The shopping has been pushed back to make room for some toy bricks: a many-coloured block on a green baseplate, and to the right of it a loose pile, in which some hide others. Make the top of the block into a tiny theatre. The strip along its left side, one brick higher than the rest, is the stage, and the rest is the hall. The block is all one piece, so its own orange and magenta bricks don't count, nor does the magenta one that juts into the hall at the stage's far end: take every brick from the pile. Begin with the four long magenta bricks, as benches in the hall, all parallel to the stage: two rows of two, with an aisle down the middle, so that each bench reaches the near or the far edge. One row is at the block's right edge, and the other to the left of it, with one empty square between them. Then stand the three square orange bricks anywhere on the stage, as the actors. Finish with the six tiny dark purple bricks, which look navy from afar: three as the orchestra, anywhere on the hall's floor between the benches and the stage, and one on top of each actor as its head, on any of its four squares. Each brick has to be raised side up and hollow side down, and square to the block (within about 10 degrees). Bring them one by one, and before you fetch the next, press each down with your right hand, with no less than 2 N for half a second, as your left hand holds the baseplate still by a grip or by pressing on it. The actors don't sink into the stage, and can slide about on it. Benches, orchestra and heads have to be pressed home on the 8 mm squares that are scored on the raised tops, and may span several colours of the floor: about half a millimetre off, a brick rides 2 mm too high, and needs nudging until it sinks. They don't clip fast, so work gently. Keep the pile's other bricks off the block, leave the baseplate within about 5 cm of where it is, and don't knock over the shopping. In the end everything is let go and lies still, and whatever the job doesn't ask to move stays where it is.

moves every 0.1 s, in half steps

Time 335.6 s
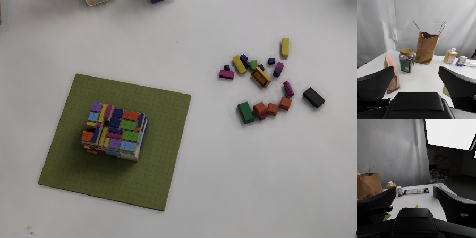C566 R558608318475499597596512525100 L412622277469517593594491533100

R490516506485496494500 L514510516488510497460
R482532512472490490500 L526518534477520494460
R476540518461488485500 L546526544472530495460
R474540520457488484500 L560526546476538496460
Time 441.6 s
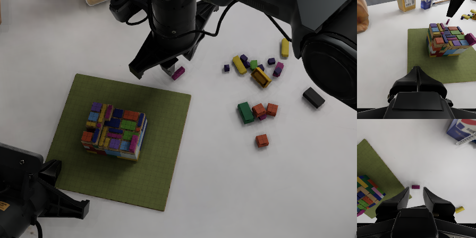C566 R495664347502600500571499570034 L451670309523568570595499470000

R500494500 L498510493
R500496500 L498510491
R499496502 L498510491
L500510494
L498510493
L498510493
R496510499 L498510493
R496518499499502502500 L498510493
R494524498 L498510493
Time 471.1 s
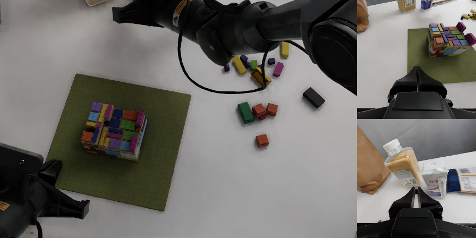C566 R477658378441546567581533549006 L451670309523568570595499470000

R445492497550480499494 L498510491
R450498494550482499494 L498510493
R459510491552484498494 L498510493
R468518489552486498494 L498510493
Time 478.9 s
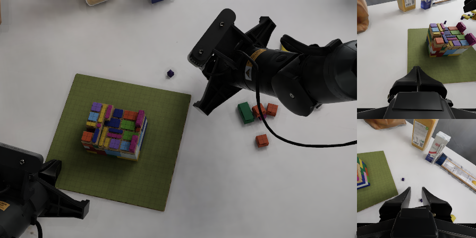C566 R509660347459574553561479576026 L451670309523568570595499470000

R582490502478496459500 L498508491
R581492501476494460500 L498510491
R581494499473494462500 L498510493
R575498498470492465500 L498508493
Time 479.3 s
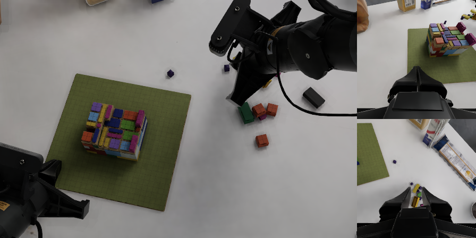C566 R522660347475588541554477581026 L451670309523568570595499470000

R569500496467496468500 L498508493
R563500497467494470500 L498510493
R555504496466492472500 L498510493
R541506495475492479500 L498510491
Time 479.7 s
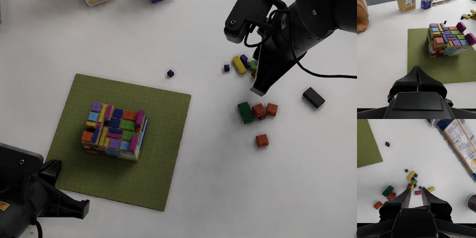C566 R531660347488596525549484586026 L451670309523568570595499470000

R535508495474490480500 L500508492
R530506496474490482500 L498508493
R530506498476490483500 L498510493
R526508497479492486500 L498510493
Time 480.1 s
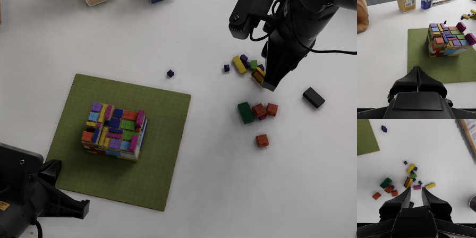C566 R535662347495599511544492589026 L451670309523568570595499470000

R522510496482494489500 L498508493
R519510497482496489500 L498508493
R517510498484496489500 L498510493
R515508498486496492500 L498508493
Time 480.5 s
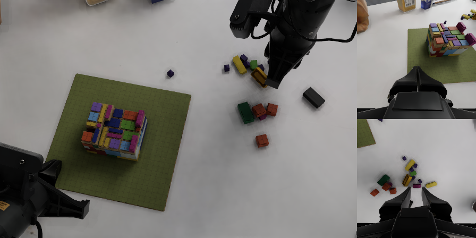C566 R537664347499600504543497590026 L451670309523568570595499470000

R513502497491496493500 L496508493
R511498499495498496500 L498510493
R506496500 L498510493
R506496500 L498508493
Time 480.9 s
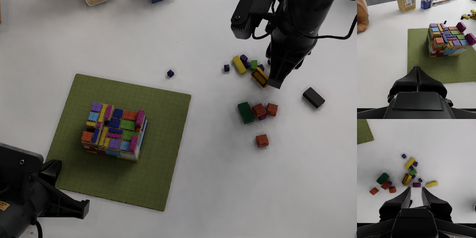C566 R537665347501600502542498591026 L451670309523568570595499470000

R506496500 L498508493
R506496500 L498510493
R504496499 L498510493
R504498501 L496508493
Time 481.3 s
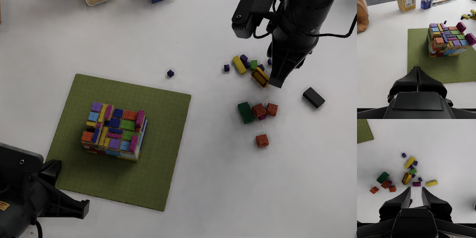C566 R538665347501600501542499591026 L451670309523568570595499470000

R502498501 L496508493
L498510493
L498510493
L498508493
L498508493
R500512500 L498510493
R499520502 L498510493
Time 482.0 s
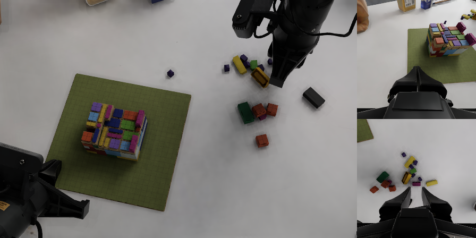C566 R538665347502600500542499591026 L451670309523568570595499470000

R499526502 L498508493
R499522502 L498508493
R499520502 L498510493
R500520500 L498510493
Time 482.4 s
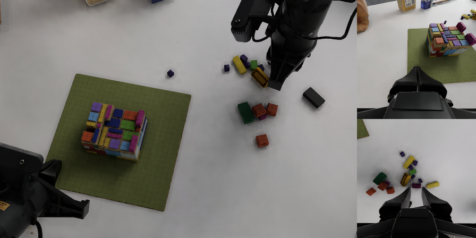C566 R538668347502600499542500591026 L451670309523568570595499470000

R501522498 L498508491
R501524498 L498508493
R501520498 L498510493
R500514500 L498510493
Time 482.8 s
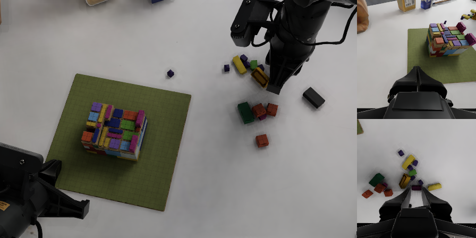C566 R538670347502600499541500591026 L451670309523568570595499470000

R500508500 L500508494
R500506500 L498508493
R500504500 L498510493
R501504498 L498510493
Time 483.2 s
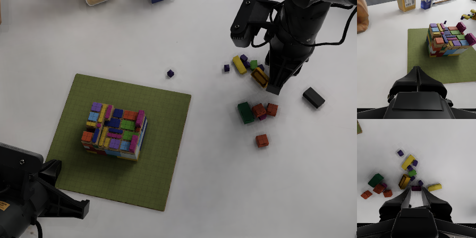C566 R538671347502600500541500591026 L451670309523568570595499470000

L498508491
R501502498500502500489 L498508491
R500500500500502500489 L498510493
R500500500500502500493 L498510493
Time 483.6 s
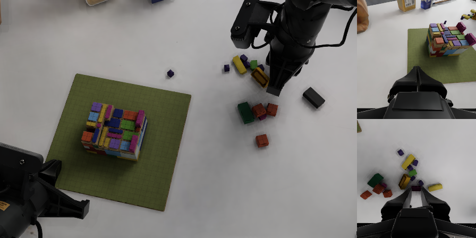C566 R538671347502600500541499591022 L451670309523568570595499470000

R500500500500500500494 L498510493
R500500500500500500494 L498508493
R500500500500500500504 L498508493
L498510493
L498510491
L498508491
L498508493
L498510493
L498510493
L498508491
L498508493
L498510493
L498510493
L500508494
L498508491
R500490500 L498510493
R501480498 L498510493
R497472497499484498500 L498508493
R490464497501468498500 L498508493
R483464495499456498500 L498508493
R475464493501452498500 L498510491
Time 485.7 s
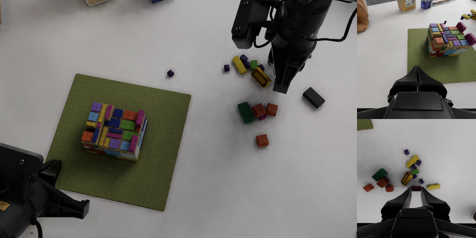C566 R538668346503600500528500596022 L451670309523568570595499470000

R465468490501450498500 L498510491
R462472487501450496500 L498508493
R456476486501450496500 L498508493
R454480485499450496500 L498510493
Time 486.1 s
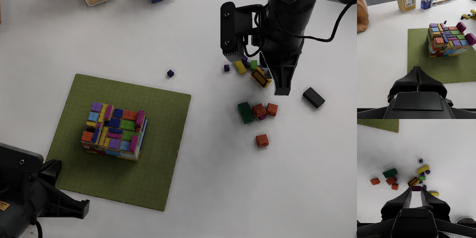C566 R532665345504600501502499600022 L451670309523568570595499470000

R450482484501450496500 L498510491
R450486484501450496500 L498510491
R451494482501450496500 L498508493
R450498484501450496500 L498508493
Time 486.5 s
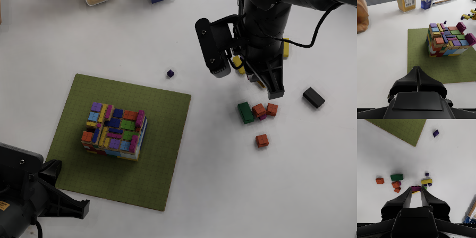C566 R525664343505600503476498597022 L451670309523568570595499470000

R453504483499450496500 L498508493
R455508483501450496500 L498510493
R461512485501450496500 L498510493
R462514487501450496500 L498508493
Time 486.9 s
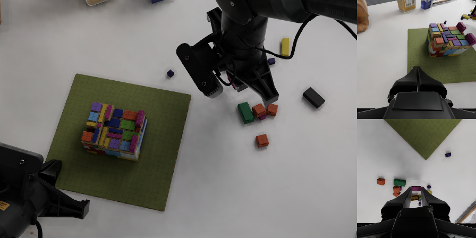C566 R519666340507600504451500587022 L451670309523568570595499470000

R469520492501458498500 L498508493
R472526496502466501500 L498508491
R480524499502478501500 L498510491
R485522500502488501500 L498508493
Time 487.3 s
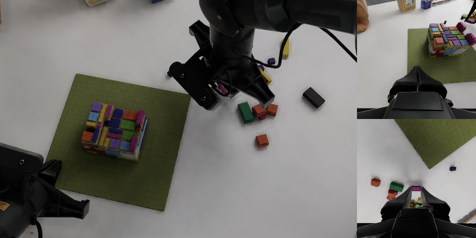C566 R516669339506600505438500578022 L451670309523568570595499470000

R492514498500494500500 L498510493
R495508496 L498510491
R495504495 L498508491
R497502495 L498508493
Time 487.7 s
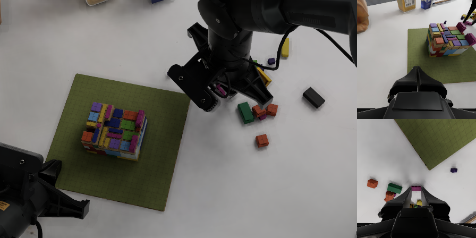C566 R516671340506600506437500578022 L451670309523568570595499470000

R497502495500496500514 L498510493
R497500495500498500508 L498510493
R497500497 L498508493
L498508493
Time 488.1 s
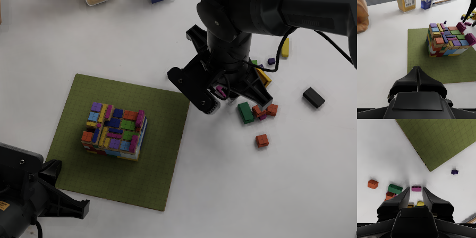C566 R516671339506600506436500577031 L451670309523568570595499470000

L498510493
L498508493
L498508491
L498510491
L498510493
R500486500 L498508493
R501474498 L498508491
R497462495494500507504 L498508491
R495452495490502514500 L498510491
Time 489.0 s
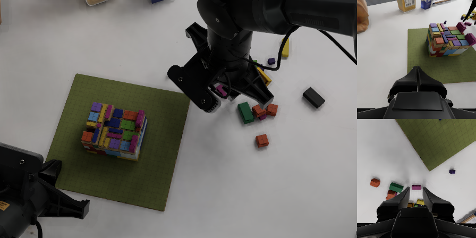C566 R515668339505600505435499576032 L451670309523568570595499470000

R493462494491502512500 L498510493
R496474499493502509500 L498510493
R500486500 L498508493
R501490502 L498508491
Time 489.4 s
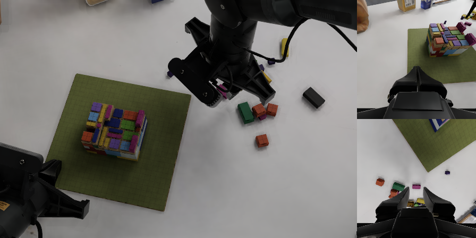C566 R515666338501600502435499576034 L451670309523568570595499470000

R501490502 L498508493
R499490502 L498510493
R499492502 L498510493
R499494502 L498510491
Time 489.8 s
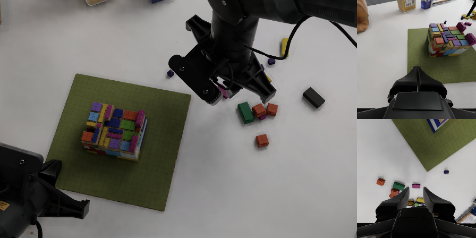C566 R515665338501600502435499576034 L451670309523568570595499470000

L498508493
L498508493
L498510493
L498510491
L498508493
R500500500501516498500 L498508493
R498500499501532498500 L498510491
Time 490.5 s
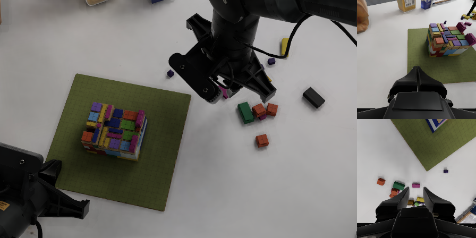C566 R515664338500600501438499579034 L451670309523568570595499470000

R498500499501544498500 L498510491
R499502498501548496500 L498508493
R501502498501548496500 L498508493
R502502499501548496500 L498510493
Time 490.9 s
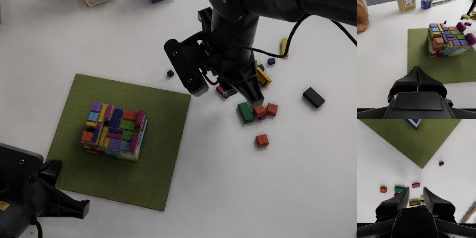C566 R515664338501600501462500593034 L451670309523568570595499470000

R500502500501548496500 L498510491
R500502500501548496500 L498508491
R500502500501546496500 L500508494
R501504498499546496500 L498510493
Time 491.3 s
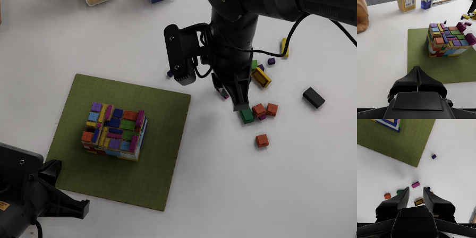C566 R514663338502600501489500599034 L451670309523568570595499470000

R501504498499546496500 L498510493
R501506498499548496500 L498508493
R502508499499548496500 L498508493
R502508499499548496500 L498510493
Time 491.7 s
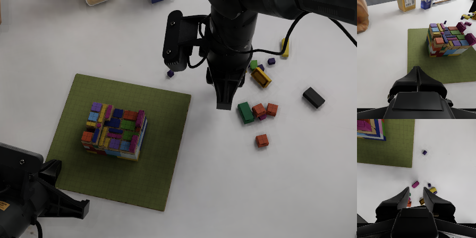C566 R514663338503600499517500599034 L451670309523568570595499470000

R502506499499548496500 L498510491
R504506501499548496500 L498508491
R504508501499548496500 L498508493
R502508499499548496500 L498510493
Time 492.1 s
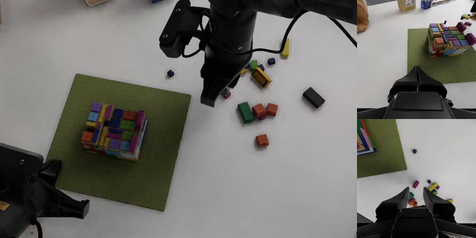C566 R514663338504600498542500591034 L451670309523568570595499470000

R502508499499548496500 L498510493
R502508499499548496500 L498508493
R502508501499548496500 L498508493
R501508498497548495500 L498510493
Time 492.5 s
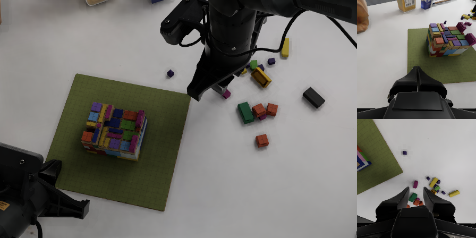C566 R514663338504600497562500578034 L451670309523568570595499470000

R501506498497548497500 L498510493
R502506499499548498500 L498508493
R502508499499550498500 L498508493
R502508501499550498500 L498510493
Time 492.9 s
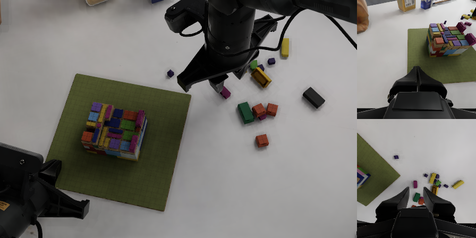C566 R514663339504600496582499557034 L451670309523568570595499470000

R502508501496552499500 L498510491
R502506501496552499500 L498508491
R502506499496552499500 L498508493
R502508499499550498500 L498510493
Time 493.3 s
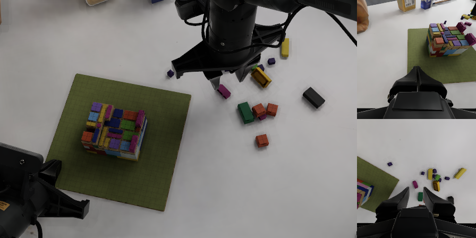C566 R514662339503600494595499532034 L451670309523568570595499470000

R502508499499550498500 L498510493
R502508499498550499500 L498508491
R502508501498552499500 L500508494
R502508501498552499500 L498510491
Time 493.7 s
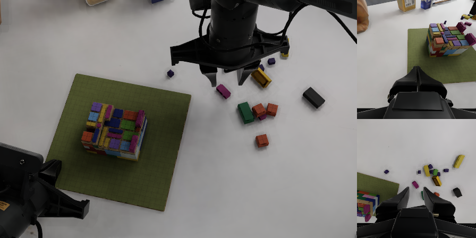C566 R514662339501600493600499505034 L451670309523568570595499470000

R502508501498552499500 L498510493
R502508501498550499500 L498508493
R500508500498550499500 L498508493
R500508500500550500500 L498510493
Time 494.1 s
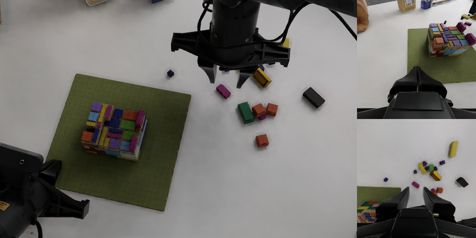C566 R514662339499600492598499478034 L451670309523568570595499470000

R502508501500552500500 L498510493
R502508501500552500500 L498508493
R502508501500552500500 L498508493
R502508501499552502500 L498510493
